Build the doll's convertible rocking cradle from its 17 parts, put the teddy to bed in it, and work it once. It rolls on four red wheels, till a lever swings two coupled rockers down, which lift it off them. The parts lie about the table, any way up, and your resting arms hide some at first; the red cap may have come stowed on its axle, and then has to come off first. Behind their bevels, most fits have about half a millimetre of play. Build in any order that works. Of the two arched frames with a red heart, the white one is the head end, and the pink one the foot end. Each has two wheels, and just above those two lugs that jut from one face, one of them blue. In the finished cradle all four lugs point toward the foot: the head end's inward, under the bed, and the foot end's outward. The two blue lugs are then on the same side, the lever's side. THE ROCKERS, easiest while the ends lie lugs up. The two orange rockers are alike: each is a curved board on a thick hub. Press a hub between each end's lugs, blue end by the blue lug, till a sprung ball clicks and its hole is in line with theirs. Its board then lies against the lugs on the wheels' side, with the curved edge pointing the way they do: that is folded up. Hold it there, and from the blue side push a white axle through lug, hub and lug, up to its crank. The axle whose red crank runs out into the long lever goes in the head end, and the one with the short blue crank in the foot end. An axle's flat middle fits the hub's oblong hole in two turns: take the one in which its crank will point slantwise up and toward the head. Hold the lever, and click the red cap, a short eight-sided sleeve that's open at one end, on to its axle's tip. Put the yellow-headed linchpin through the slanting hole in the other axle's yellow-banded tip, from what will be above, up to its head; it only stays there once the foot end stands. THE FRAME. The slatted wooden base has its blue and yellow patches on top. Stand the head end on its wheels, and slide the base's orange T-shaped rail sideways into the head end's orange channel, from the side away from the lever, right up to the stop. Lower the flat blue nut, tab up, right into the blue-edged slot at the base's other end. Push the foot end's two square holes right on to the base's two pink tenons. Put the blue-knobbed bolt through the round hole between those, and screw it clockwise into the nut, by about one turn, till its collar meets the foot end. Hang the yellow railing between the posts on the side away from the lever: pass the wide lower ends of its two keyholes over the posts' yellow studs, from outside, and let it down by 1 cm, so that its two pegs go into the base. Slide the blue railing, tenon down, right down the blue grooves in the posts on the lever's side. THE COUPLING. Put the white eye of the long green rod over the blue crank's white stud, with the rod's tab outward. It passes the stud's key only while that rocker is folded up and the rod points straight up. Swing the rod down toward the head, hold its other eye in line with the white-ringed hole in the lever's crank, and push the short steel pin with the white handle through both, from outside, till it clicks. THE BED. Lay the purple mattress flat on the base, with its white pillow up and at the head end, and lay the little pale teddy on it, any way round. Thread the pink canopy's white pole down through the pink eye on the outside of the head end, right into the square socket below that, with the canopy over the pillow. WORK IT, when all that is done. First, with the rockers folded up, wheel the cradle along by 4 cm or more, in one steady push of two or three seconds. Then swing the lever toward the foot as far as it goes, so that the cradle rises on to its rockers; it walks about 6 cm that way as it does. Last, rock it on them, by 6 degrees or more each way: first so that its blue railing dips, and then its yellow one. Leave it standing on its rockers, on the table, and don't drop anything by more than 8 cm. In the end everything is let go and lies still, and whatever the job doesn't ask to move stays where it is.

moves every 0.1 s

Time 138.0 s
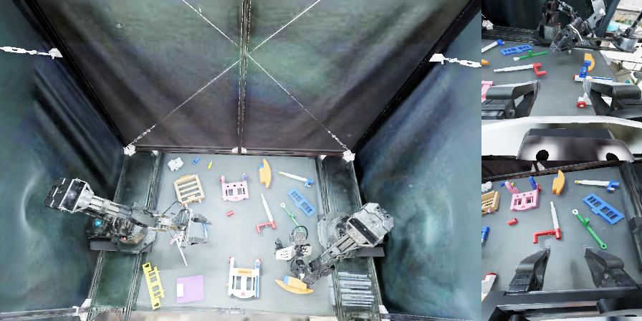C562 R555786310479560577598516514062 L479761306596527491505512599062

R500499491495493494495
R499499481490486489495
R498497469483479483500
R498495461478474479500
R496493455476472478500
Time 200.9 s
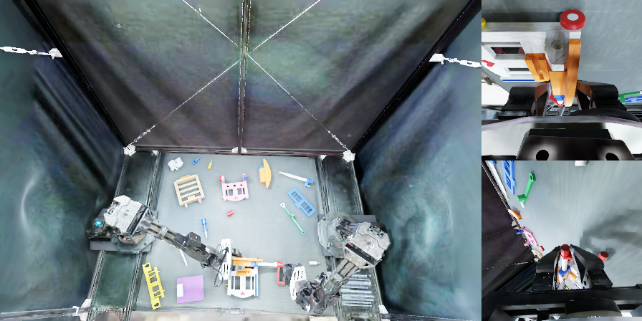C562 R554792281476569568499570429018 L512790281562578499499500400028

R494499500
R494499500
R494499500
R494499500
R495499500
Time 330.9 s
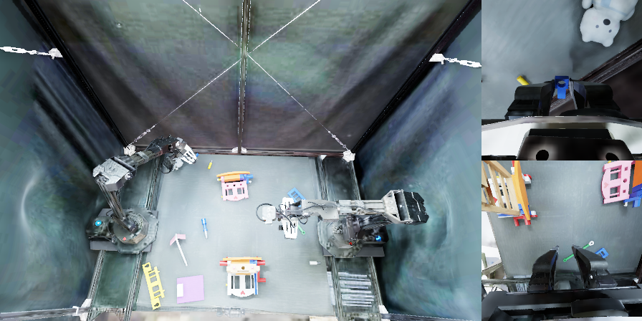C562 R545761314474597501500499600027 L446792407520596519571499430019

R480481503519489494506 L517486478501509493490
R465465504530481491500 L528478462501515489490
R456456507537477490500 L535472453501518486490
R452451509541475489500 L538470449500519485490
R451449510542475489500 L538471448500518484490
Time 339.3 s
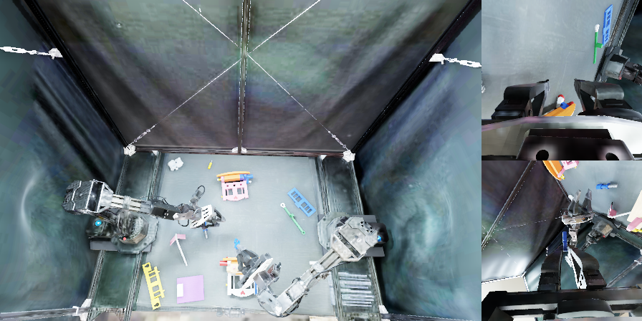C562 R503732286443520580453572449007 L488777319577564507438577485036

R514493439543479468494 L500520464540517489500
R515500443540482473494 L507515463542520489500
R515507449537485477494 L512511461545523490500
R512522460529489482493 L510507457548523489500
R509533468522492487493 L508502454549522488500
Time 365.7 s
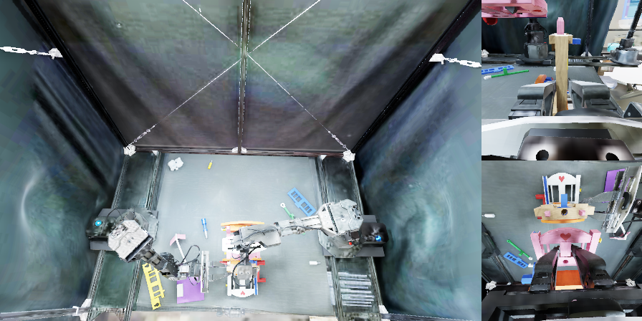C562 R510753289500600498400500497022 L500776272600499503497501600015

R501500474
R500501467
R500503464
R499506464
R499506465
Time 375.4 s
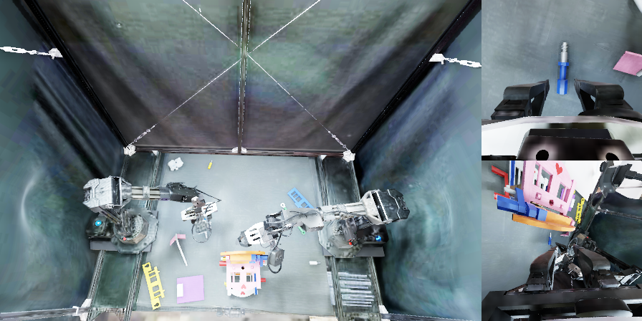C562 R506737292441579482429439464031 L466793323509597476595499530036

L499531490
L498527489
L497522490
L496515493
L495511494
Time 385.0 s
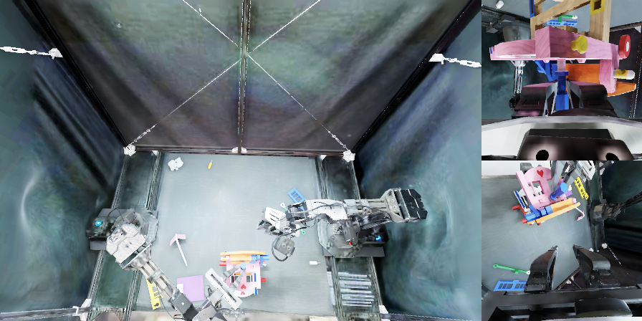C562 R524731301443581487420448528031 L511749274566525571574500432011

L500507500
L500507500
L500506500
L500503500
hold
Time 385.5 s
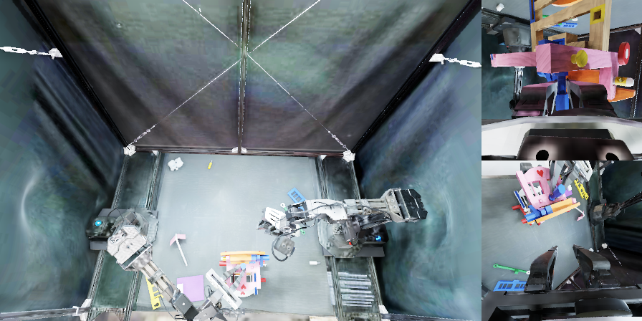C562 R524731301443581487420448528031 L511751274566525571574500432011

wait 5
R493498494507488497500 L499501500501500501525
R487496488514477495500 L499501500501500501525
R480493479521463493500 L492498491501500501519
R477491472524454492500 L484493482
R477493469525448491500 L473487466
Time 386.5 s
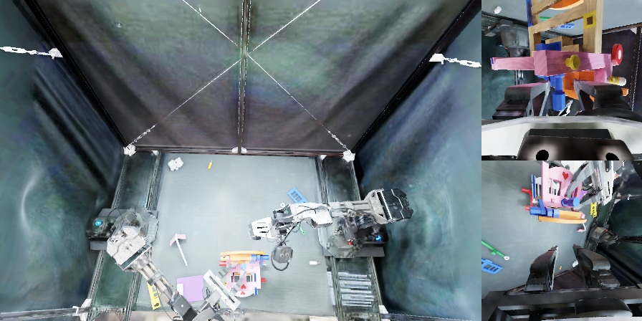C562 R517731295459590487414457473031 L508751272564525572574502433034

R479495468524447490500 L465482454
R483499467521446490500 L460481452498503500500
R486501467519445490500 L459482457498504502500
R490504468517445489500 L467485475496510508500
R493505468516445489500 L474485491494514513500
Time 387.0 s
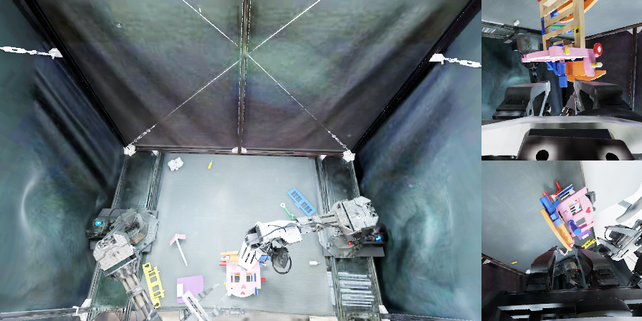C562 R510734282486599492465488407031 L492747255568530566568507427034

R498505472512451490500 L484488511493519518500
R501505476509457490500 L490493520492522521500
R503501484506470493500 L485501528490527521500
R503499490503480496500 L478508534487529520500
R503495495501490499500 L470516529486530515500
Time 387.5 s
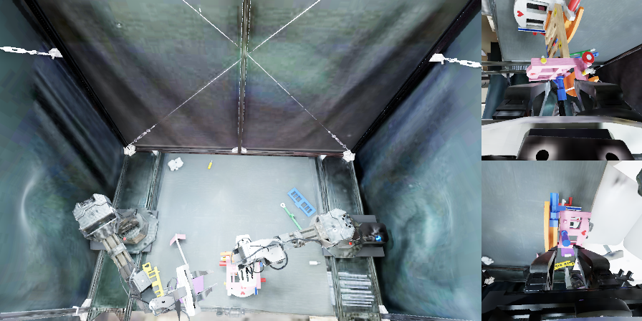C562 R509738273502600499514499401031 L484748265573560533532512406034

R502493498501495501500 L466521523485528511500
R502492498 L480528515488523507500
R503492498 L497532510491517504500
R503492498 L520540506495509503500
R503492500 L534544503497504502500
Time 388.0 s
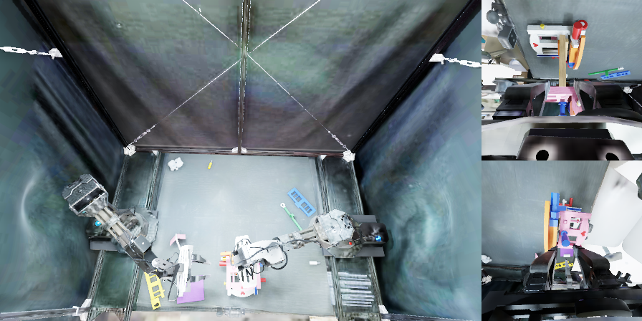C562 R509738273502600500516500401031 L481761271572569503505499400034

R502493500 L538545502
R501493500 L536544502
R502494500 L530534500
R501495500 L526524498
R501496500 L521515498
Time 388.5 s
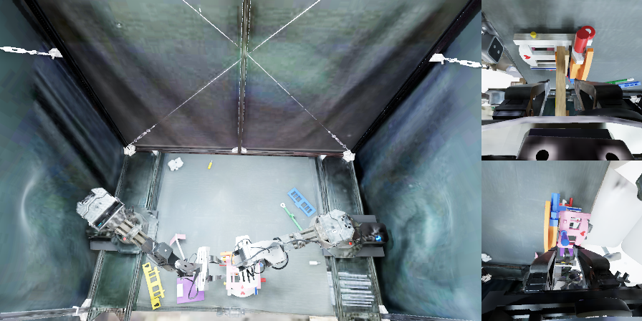C562 R509737273501600500517500402031 L494777272571570502504500400034

R501497500 L517511498
R501498500 L513506498
L509503498
L507500498
L506499498
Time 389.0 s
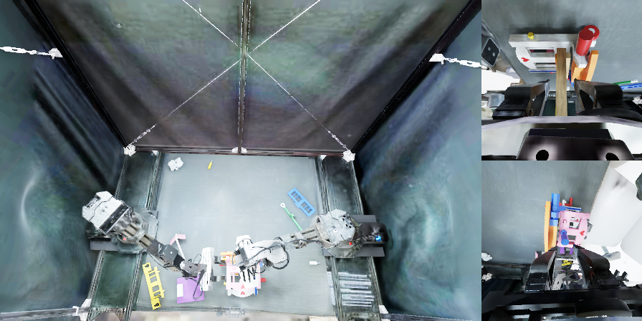C562 R510736273500600500517500402031 L497780272571570502503500400034

L505498498
L504498499
L504498499
L504498499
L503499499
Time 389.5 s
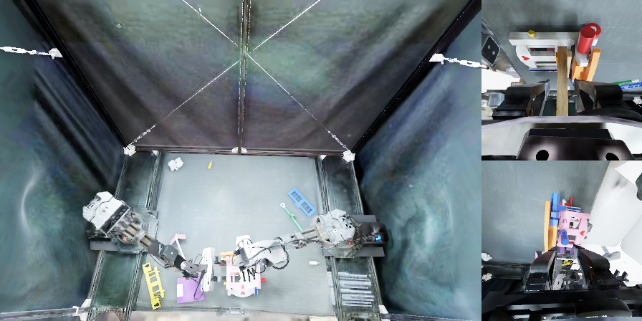C562 R509737273500600500517500402031 L497780272571570502503499400034

hold
hold
hold
hold
R500504499 L500500500500501500466
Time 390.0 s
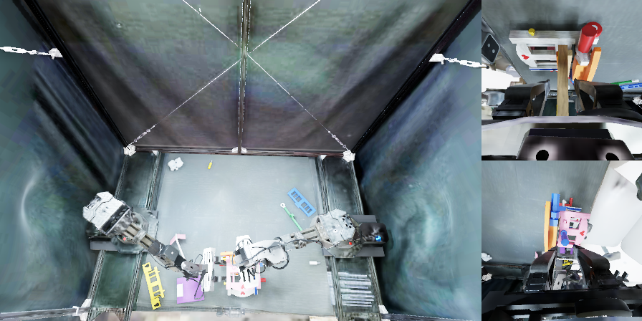C562 R510737273501600500517500402031 L498779272571570502503499400028

R500509499 L500500500500501500466
R500514500 L500500500500500500480
R500516500 L499500500501501500486
R500513499 L499500500501501500486
R500510499 L499500500500500500486
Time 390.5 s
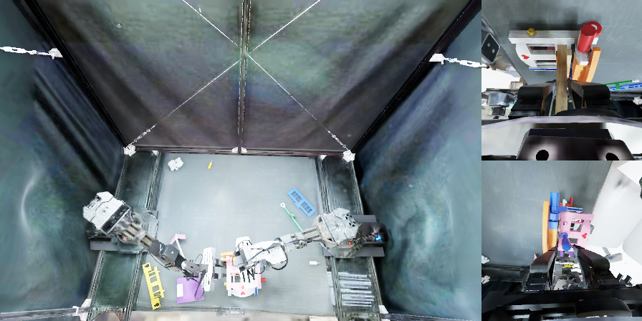C562 R510742273501600500517500402031 L498779272571570501503499400015

R500504499
hold
hold
hold
R501501500500500500482
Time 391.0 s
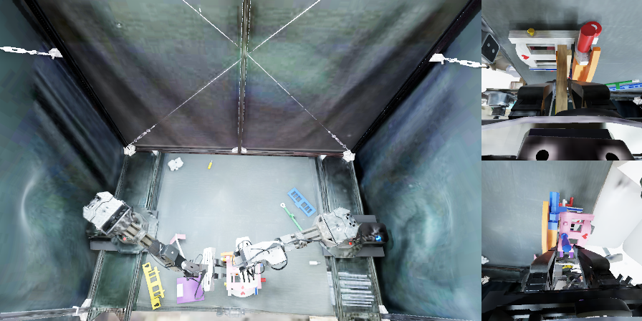C562 R509743273501600500517500402031 L498779272571570501503499400015

R501501500500500500482
R500500499500500500489
R500500499500500500494
R500500499500500500494
R500500500500500500494
R499500500500514500504
R500501500500528499500
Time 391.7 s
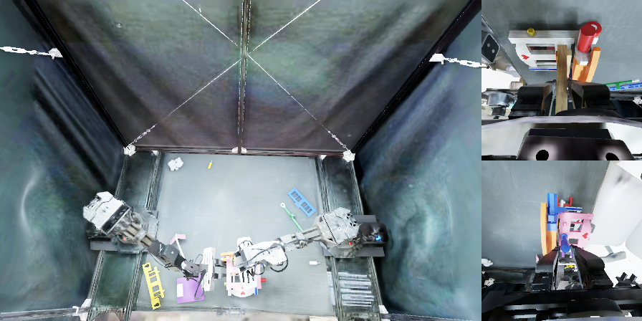C562 R510743273501600500507500400019 L498779272571570501503499400015

R499502500500543499500
R499502499500553500500
R499503500500558499500
R498504499500558499500
R497504499499558499500
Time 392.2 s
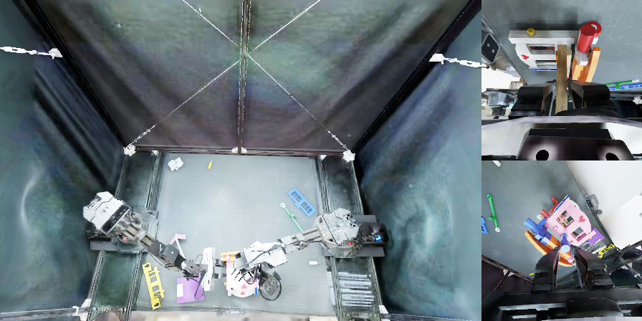C562 R510743273500600500428500430019 L498779272571570502503499400015

R497505499499559499500
R497505499500559499500
R497505499500559499500
R497505500500558499500
R497506500500559499500
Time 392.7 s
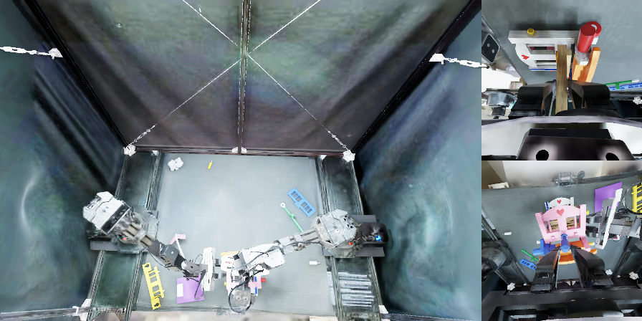C562 R510743273500600500402500519019 L498779272571570502503499400015

R497505500499559499500
R497506500499559499500
R496506500499559499500
R496506500499559499500
R496506500499559499500
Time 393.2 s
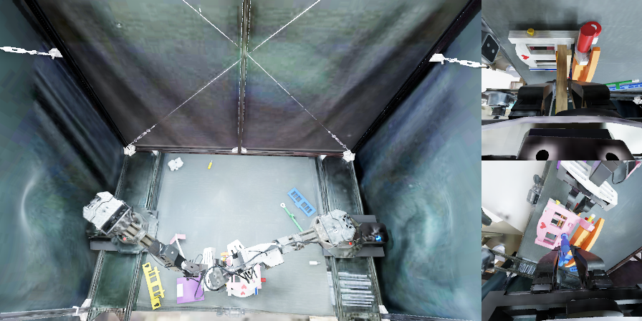C562 R510743272499600500459500591019 L498779272571570502503499400015

R496506501499559499500
R496505501499559499500
R497505501499559499500
R497505501500559499500
R497505502500559499500
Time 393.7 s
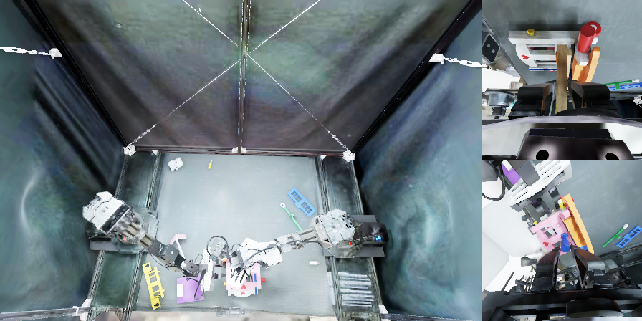C562 R510744272500600500551500586019 L498779272571570501503499400015

R497503502500559499500
R498503503500560499500
R499502503500560500500
R499502503500559500500
R499501503500559500500
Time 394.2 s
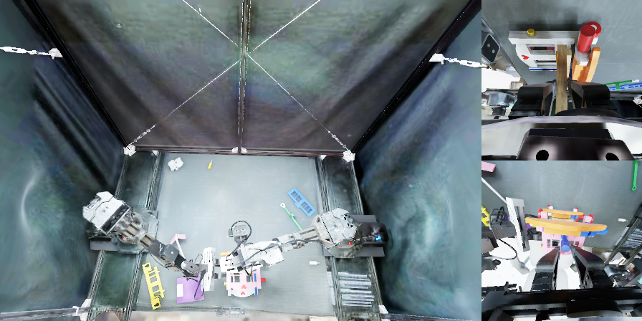C562 R510745272500600501600500507019 L498779272571570501503499400015

R499501503499559499500
R500501503499551499500
R500501503500544499500
R500501502500531500500
R501500502500520500500
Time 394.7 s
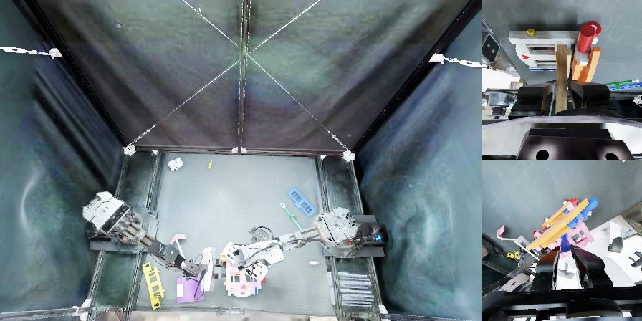C562 R509745272500600500581500442019 L498779272571570501503499400015

R501501501500510500500
R501500501500504500500
hold
hold
hold
hold
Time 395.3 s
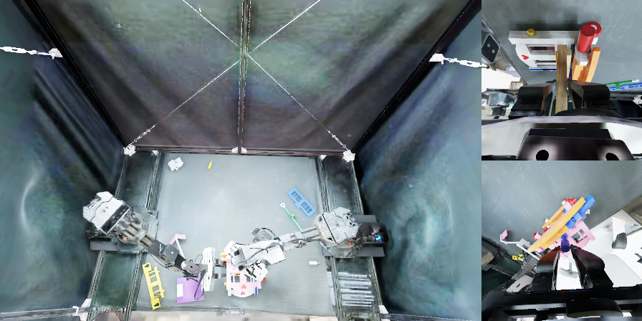C562 R509745272500600500578500437019 L498779272571570501503499400015

R501500501500513499500
R501500501500525499500
R501500500500529499500
R501500500500528499500
R501500500500517500500
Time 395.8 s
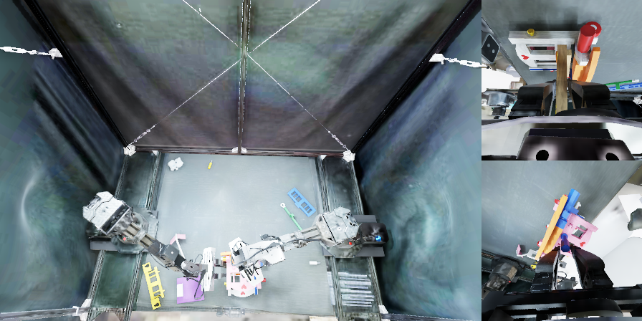C562 R509745273501600500550500413019 L498779272571570501503499400015

R501500500500506500500
hold
hold
hold
R500500499500500500514 L500500500501500500518
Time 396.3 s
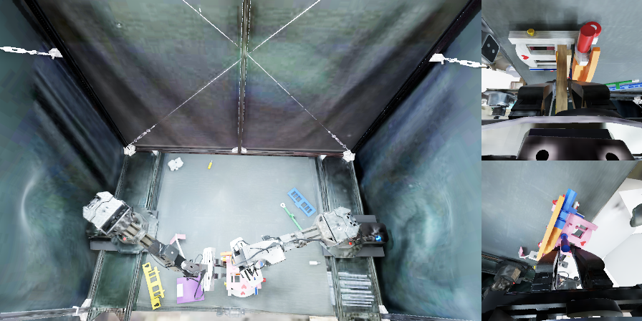C562 R509745273501600500548500412021 L498779272571570502503499400016

R500500500500500500513 L500500500500500500518
R500500500500500500509 L500500500500500500515
hold
hold
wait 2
R500489500 L492492500
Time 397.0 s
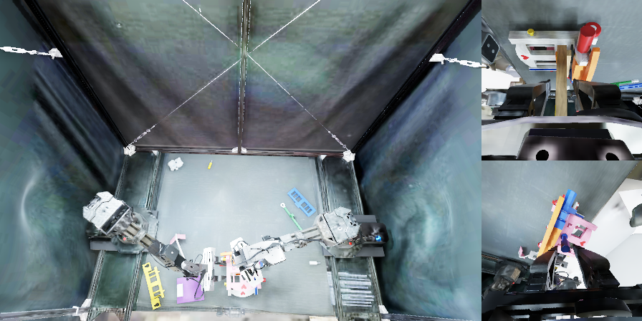C562 R510744273501600500548499412031 L498780272571570502504499400032

R500477500500499500500 L483483499
R499477497500481500500 L475479509499497501500
R498487495500464500500 L472479520498493501500
R498497492501450500500 L476491542498486502500
R498501491500444500500 L480501557498482503500
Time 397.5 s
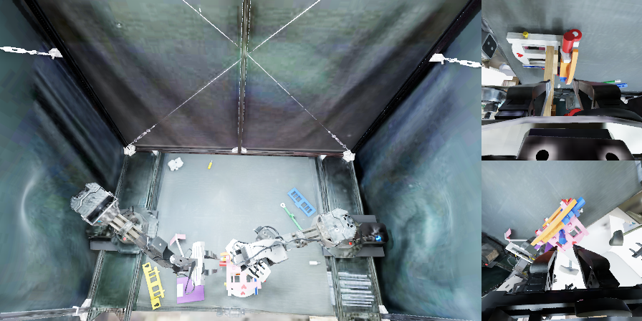C562 R511736272500600500582500443031 L488773280570572507513498401032

R499504491500442500500 L484508568497479504500
R499504492500442500500 L485509572496477504500
R499504492500442501500 L484511571496477504500
R499504492500441501500 L484510569497477504500
R499503493500441501500 L484510569497477504500
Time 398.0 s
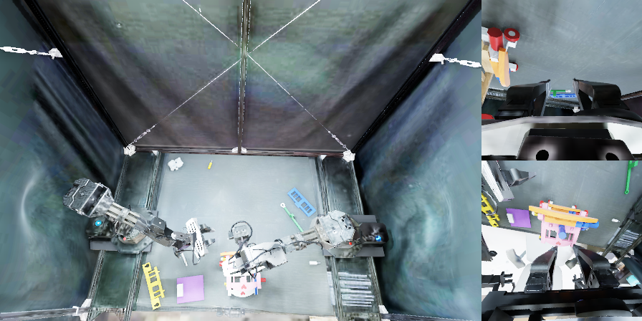C562 R512736269500600500594500534031 L481777309560576525544495411032

R499504494501441501500 L483511569497477505500
R498504495501441501500 L482511569497478505500
R498503495500441501500 L482511568497478504500
R497503496500442501500 L482512568496477504500
R496504496500442501500 L482512567496478504500
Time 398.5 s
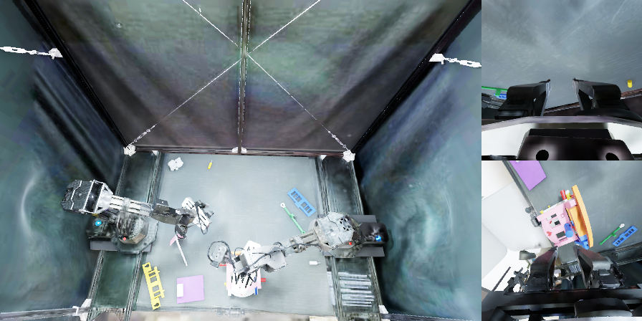C562 R513736268500600499527501596031 L474781339544581539572495431032

R496504495500441501500 L482513567497478505500
R495504495500441501500 L485510567497478504500
R494503494500441501500 L486510567497478504500
R494503495500442501500 L486509567497478504500
R494503494500442502500 L487508559497480503500
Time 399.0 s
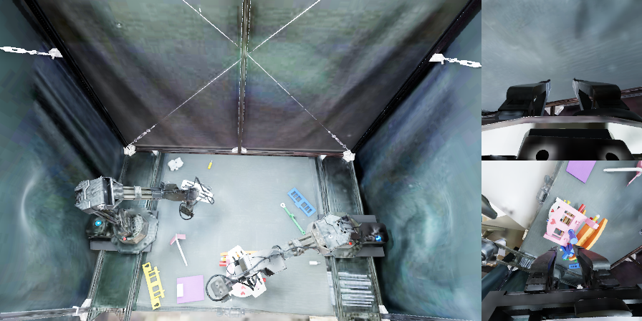C562 R513736267501600499437501578031 L467786367524585547591498458032

R494503494500442501500 L488507551497483503500
R493508493499442501500 L492505536498488502500
R493514492499441501500 L496503525499492501500
R493523493499455501500 L499501513500496500500
R496527494499469501500 L501499507
